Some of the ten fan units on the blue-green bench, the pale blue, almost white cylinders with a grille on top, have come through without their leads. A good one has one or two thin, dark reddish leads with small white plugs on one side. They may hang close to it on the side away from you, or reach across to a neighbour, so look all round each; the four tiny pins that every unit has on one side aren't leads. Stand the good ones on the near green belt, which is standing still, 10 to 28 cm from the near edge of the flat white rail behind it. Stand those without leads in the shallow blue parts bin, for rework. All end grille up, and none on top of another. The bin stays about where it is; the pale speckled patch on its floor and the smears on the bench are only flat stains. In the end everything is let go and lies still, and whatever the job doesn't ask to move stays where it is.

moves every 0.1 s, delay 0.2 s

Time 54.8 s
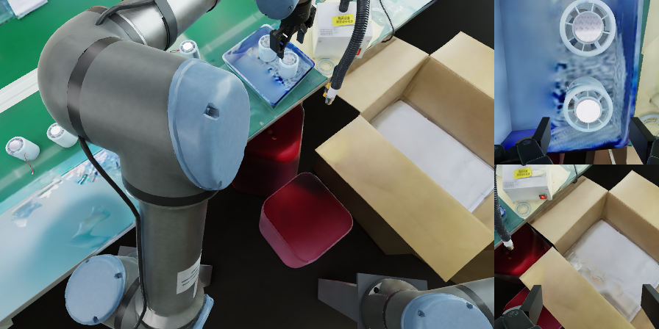C569 R600588320506588548599499489087 L520665397500600500574500567072

L500498501
L500498501
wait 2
L496498498
L486497494
L471495486
L456494478500501500500
L444493469
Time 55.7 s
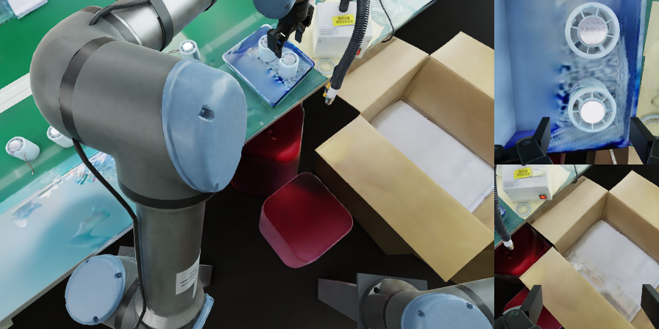C569 R600588320506588548599499489087 L517664396500600500574500567072

L436494460500502500500
L432497451
L432500443500502500500
L434505436
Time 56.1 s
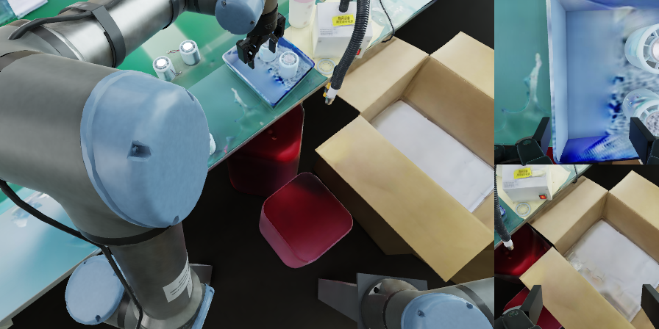C569 R600588320506588548599499489087 L500662387500600500575500566072

L439510431500502500500
L445514430
L453517432500502500500
L462518437
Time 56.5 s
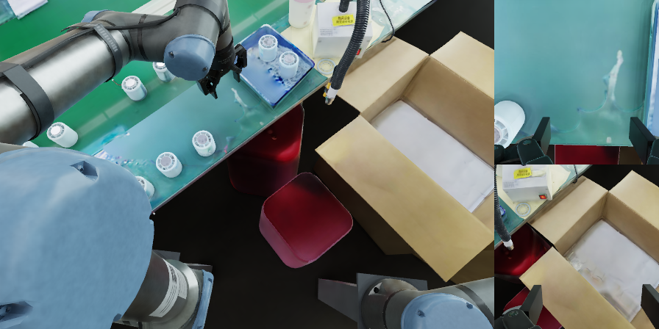C569 R600588320506588548599499489087 L473664361500600500577500564072

L471518446500502500500
L480515458
L488510474
L495505488
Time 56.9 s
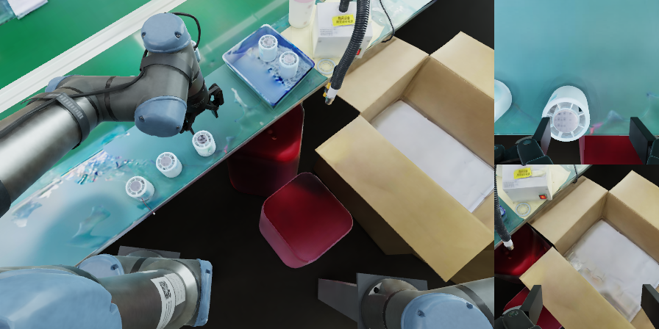C569 R600588320506588548599499489087 L459670340500600500578500562072

L499502497
hold
hold
hold
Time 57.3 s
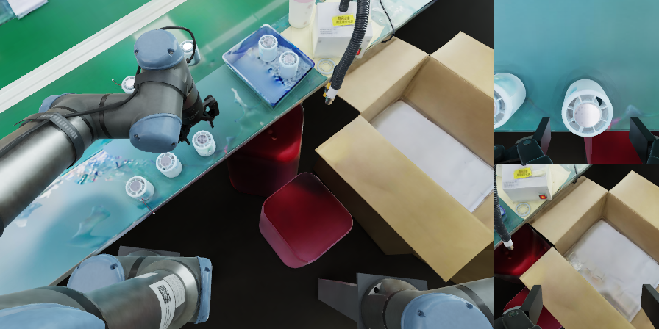C569 R600588320506588548599499489087 L457671335500600500578500562072

L500514500
L500538500
L500547498
L500531498
L500509499
hold
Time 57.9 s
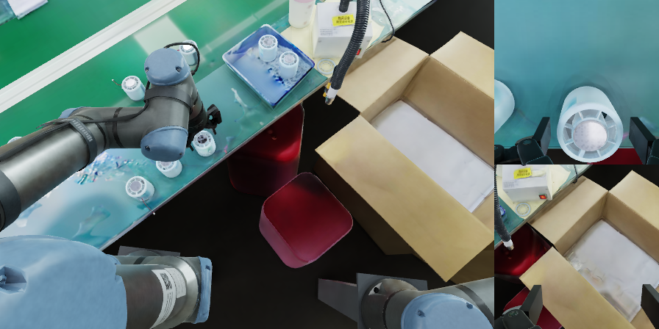C569 R600588320506588548599499489087 L457683335500600500578500562072

hold
hold
L500500500500500500460
L500499500500500500460
L500499500500500500460
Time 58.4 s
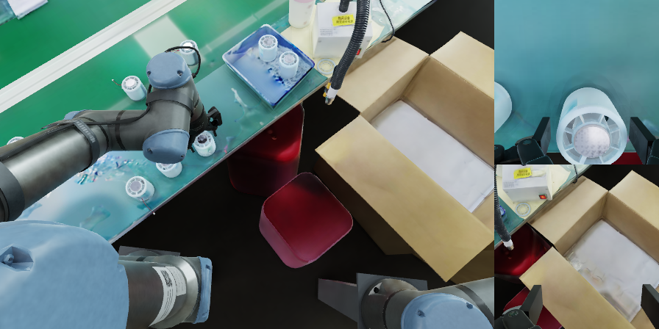C569 R600588320506588548599499489087 L457684335500600500578500562072

L500498500500500500460
L500482500500500500460
L500466501500500500460
L508456519
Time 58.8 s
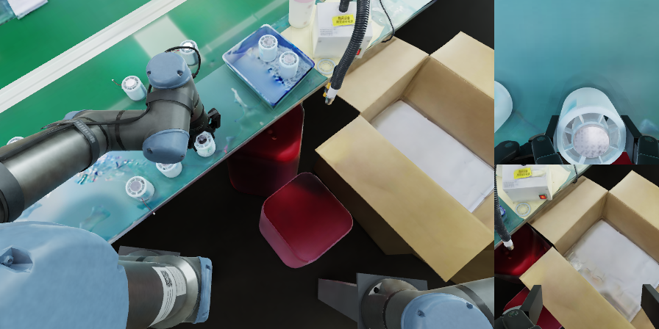C569 R600588320506588548599499489087 L457683334500600500578500562057

L515460536
L513475531
L505490513
hold
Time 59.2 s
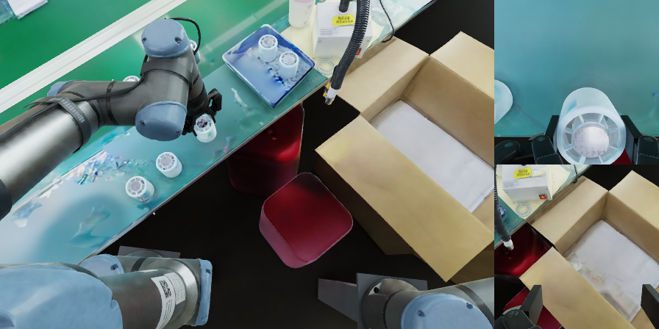C569 R600588320506588548599499489087 L460670342500600500578500562057

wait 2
L501499505
L504495517
L510490536
L516485553500499500490
L521484566500498500490
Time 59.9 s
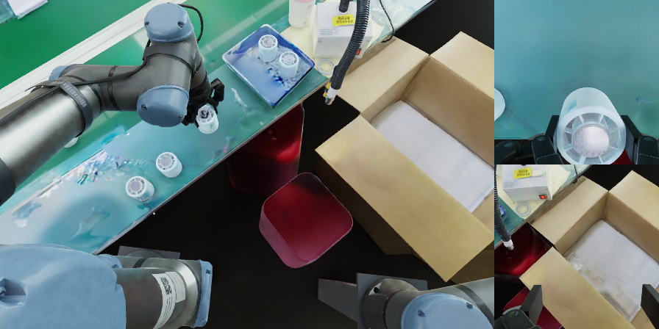C569 R600588320506588548599499489087 L462667347500600500578500562057

L526485573500497500490
L530488577
L533492576500498500490
L533496571500498500490
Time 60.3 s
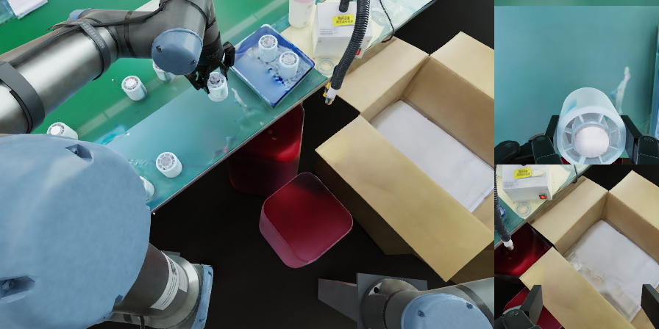C569 R600588320506588548599499489087 L470662371500600500577500564057

L532499562500497500490
L529501551
L524503538
L515503524
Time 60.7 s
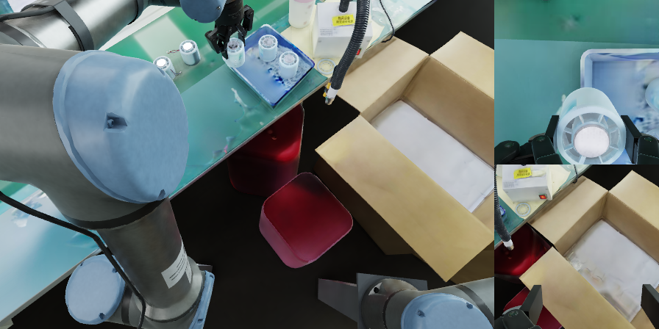C569 R600588320506588548599499489087 L482660396500600500575500566057

L507502510
L502500503
hold
hold
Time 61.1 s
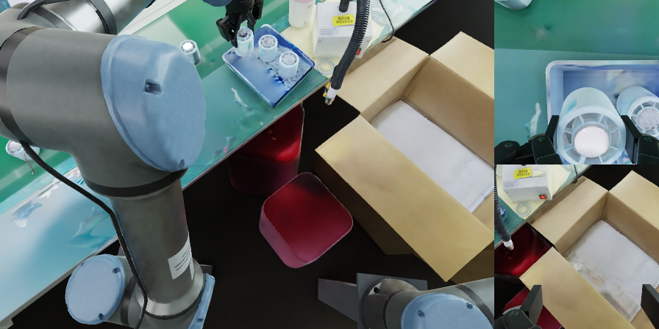C569 R600588320506588548599499489087 L487661404500600500575500567057

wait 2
L500520501
L500556501
L500571499
L499546498
L500514499
